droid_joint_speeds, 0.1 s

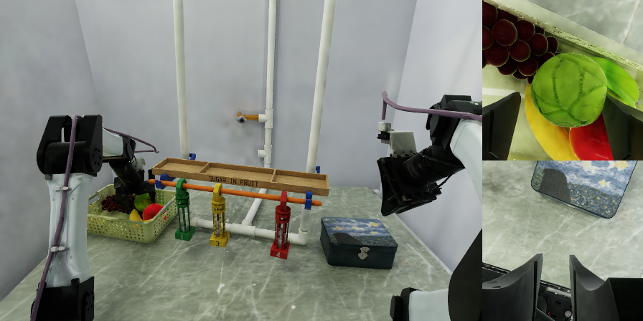R joints -21 48 65 -71 -24 -29, 181 -315 233, 65 19 -74, 29 -96 1, 25. L joints 8 121 93 -34 8 -7, 483 363 57, 49 -5 -87, 21 -96 18, 82. Camera -321 -11 520, 94 3 -35, 3 -100 0

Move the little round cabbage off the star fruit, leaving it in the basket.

[0.00, 0.00, 0.00, 0.00, 0.01, 0.00, 0.71, 0.00, 0.05, 0.00, 0.03, 0.03, 0.04, 0.08]
